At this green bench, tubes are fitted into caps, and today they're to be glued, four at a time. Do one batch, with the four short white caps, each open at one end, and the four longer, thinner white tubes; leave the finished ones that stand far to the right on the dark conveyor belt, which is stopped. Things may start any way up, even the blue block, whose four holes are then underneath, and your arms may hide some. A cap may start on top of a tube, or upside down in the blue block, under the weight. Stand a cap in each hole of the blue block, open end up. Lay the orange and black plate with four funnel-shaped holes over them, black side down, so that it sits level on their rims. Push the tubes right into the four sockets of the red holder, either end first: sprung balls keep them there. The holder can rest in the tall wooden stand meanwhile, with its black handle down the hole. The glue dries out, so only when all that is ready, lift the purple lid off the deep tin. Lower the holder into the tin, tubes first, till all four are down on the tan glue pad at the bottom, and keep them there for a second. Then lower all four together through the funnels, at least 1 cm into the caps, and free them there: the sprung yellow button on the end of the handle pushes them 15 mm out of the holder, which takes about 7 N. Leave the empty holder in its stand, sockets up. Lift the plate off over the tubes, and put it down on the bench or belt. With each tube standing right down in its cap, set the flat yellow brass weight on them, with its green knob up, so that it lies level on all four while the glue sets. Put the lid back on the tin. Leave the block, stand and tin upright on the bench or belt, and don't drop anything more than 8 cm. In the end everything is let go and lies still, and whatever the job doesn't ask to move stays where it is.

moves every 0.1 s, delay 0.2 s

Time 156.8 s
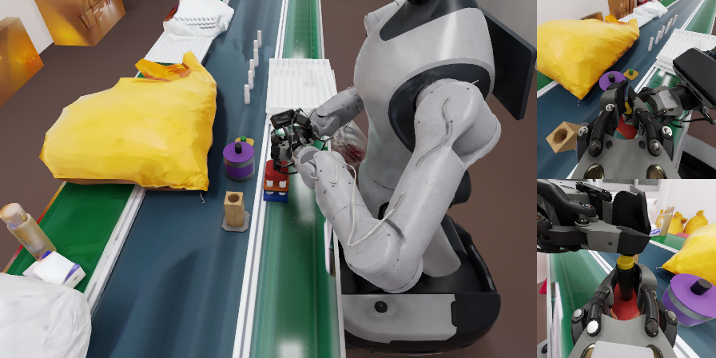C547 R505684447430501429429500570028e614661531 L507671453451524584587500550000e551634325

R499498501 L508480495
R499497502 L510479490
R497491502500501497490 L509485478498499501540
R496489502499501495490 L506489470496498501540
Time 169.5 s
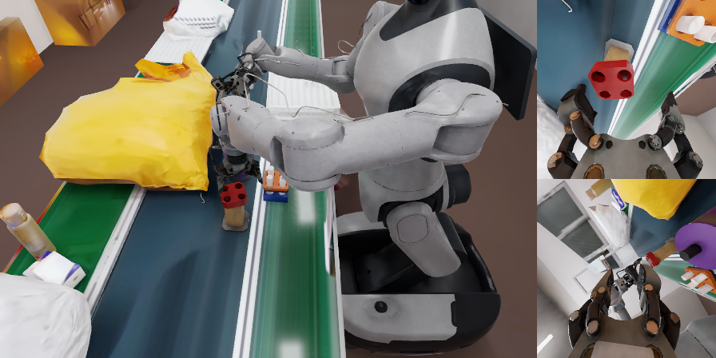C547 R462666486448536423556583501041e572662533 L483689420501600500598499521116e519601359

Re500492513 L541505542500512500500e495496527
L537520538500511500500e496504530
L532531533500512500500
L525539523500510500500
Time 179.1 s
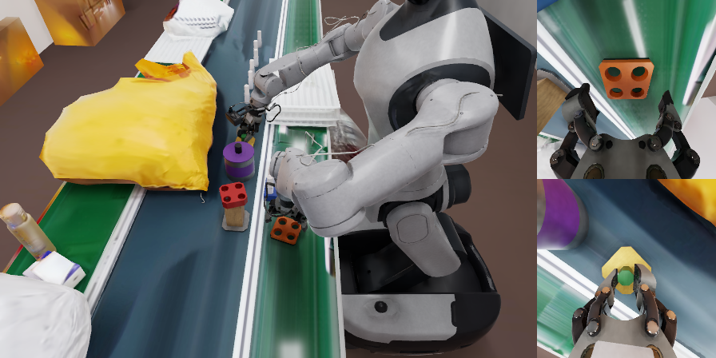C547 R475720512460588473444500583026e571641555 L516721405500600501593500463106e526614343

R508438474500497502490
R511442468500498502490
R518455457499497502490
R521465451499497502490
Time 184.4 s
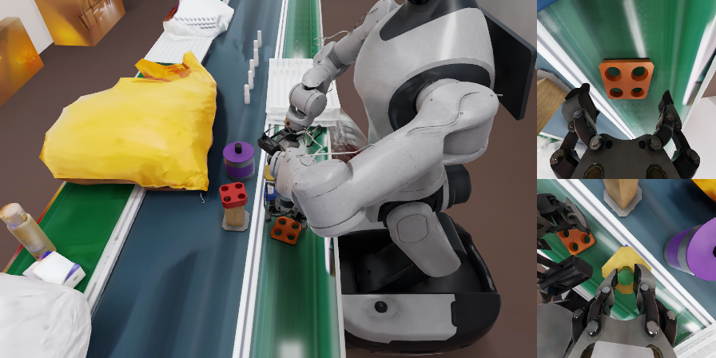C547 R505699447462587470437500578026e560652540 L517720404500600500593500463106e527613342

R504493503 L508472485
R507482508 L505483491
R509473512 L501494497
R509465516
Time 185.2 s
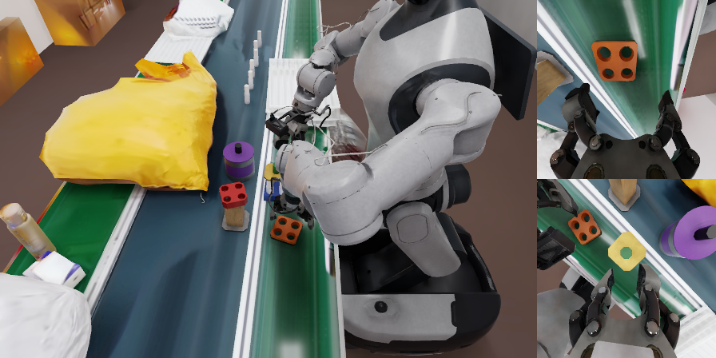C547 R512685454463588469437501578040e560645547 L520710399500600501593500464106e530606334

R498495503
R498499501
hold
hold
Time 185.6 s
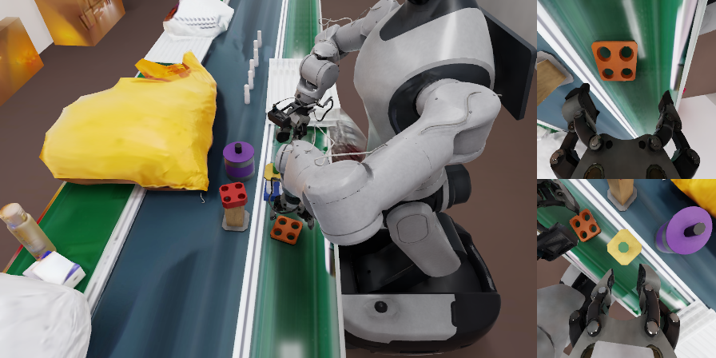C547 R513681456462587469437500578040e560641550 L520710399500600501593500463106e530606334

hold
hold
hold
hold
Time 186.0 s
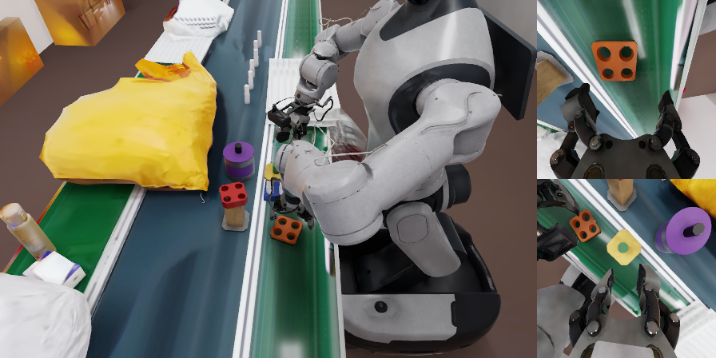C547 R513681456462587469437500578040e560641550 L520710399500600501593500463106e530606334

hold
hold
hold
hold
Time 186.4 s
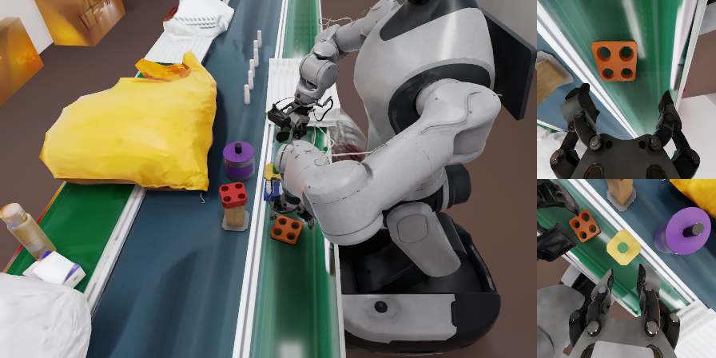C547 R513681456462587470437500578040e560641550 L520710399500600501593500463106e530606334

hold
hold
hold
hold
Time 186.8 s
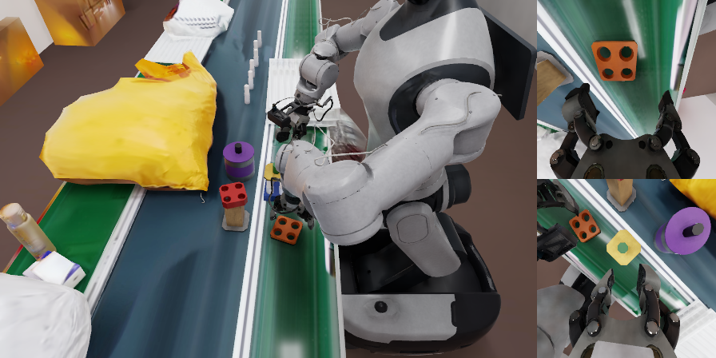C547 R513681456462587470437500578040e560641550 L520710399500600501593500463106e530606334

done
